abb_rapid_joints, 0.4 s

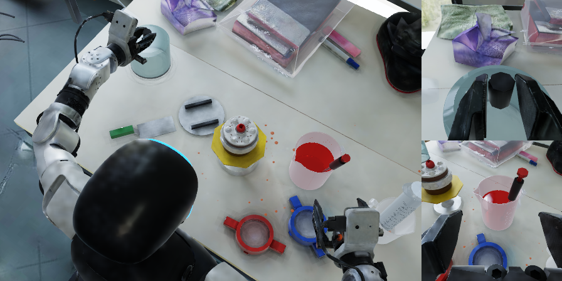R joints 37 -66 -50 -35 72 29 32, 246 -225 191, 80 50 -33, 53 -85 0, 69. L joints -40 58 -14 35 -53 15 -18, 447 321 122, 95 -9 -30, -10 -100 -1, 21. Camera -79 -151 927, 39 22 -89, 50 -87 0
T_ROB_R: MoveAbsJ [37.1,-65.8,-50.2,-34.6,72.4,29.2,32.1], vmax, fine, tool0;
T_ROB_R: g_MoveTo 69.3;
T_ROB_L: MoveAbsJ [-39.6,57.8,-14.0,34.8,-53.2,15.1,-17.9], vmax, fine, tool0;
T_ROB_L: g_MoveTo 21.5;

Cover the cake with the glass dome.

T_ROB_R: MoveAbsJ [37.4,-65.7,-50.2,-34.4,72.3,29.6,31.9], vmax, fine, tool0;
T_ROB_R: g_MoveTo 69.8;
T_ROB_L: MoveAbsJ [-40.3,73.4,-9.3,14.6,-65.0,29.8,-29.4], vmax, fine, tool0;
T_ROB_L: g_MoveTo 0.0;
